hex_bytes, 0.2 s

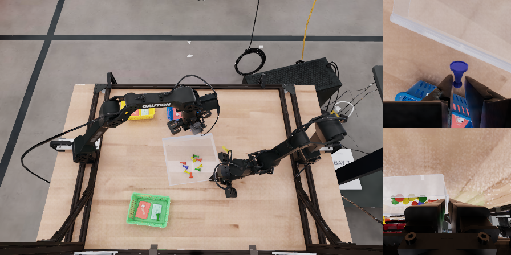R 79 1003 218, -77 63 -12, 13 -2 -99, 2. L -11 957 437, 4 100 1, -88 4 -48, 7. Camera 1036, -1 91 41, 100 1 0

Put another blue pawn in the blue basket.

800800800800800800FFF48D71C76583A7FA3E5FFF
